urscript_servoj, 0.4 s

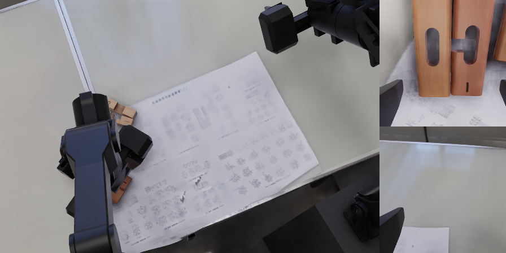R joints 1 70 73 -44 0 1, 353 -227 265, 75 0 -66, 0 -100 0, 86. L joints -15 99 63 -55 0 -45, 278 157 28, -3 1 -100, 51 -86 -3, 78. Camera 55 122 909, 28 -15 -95, -48 -88 0
servoj([0.0091, 1.2233, 1.2697, -0.7678, 0.0059, 0.0121]) # right
rq_move(0) # right
servoj([-0.2568, 1.7360, 1.0977, -0.9662, -0.0084, -0.7881]) # left
rq_move(23) # left

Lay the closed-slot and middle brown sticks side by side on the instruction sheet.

servoj([-0.2553, 1.7550, 1.0784, -0.9286, -0.0042, -0.7877]) # left
rq_move(24) # left
